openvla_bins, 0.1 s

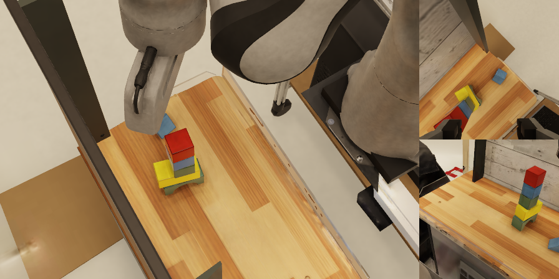R -51 -75 750, -3 44 90, 25 -87 43, 49. Camera 851, 0 -41 -91

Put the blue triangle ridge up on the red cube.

126 130 141 129 134 143 186
